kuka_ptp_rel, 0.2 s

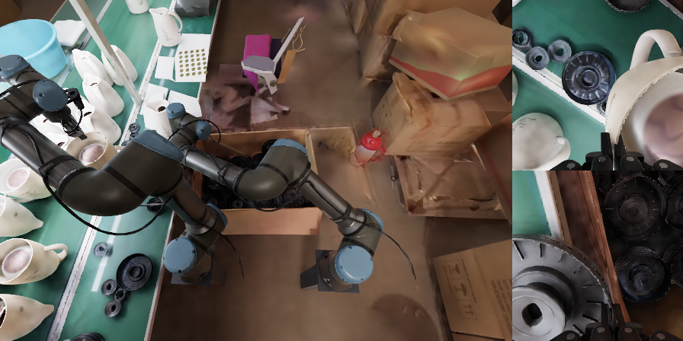R joints -29 -150 -40 -83 101 69, 480 394 44, -17 2 -98, -15 -99 0, 5. L joints -31 -102 -76 -94 92 113, 403 720 334, -4 -3 -100, -81 -59 5, 5. Camera -120 22 1088, 47 3 -88, 5 -100 -1

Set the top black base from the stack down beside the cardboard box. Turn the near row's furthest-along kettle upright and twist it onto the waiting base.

R: PTP_REL {A1 -0.01, A2 0.06, A3 -0.38, A4 0.52, A5 0.02, A6 0.31}
R: GRIP(28.2)
L: PTP_REL {A1 -0.37, A2 0.03, A3 0.14, A4 -0.26, A5 -0.08, A6 -1.37}
L: GRIP(0.5)
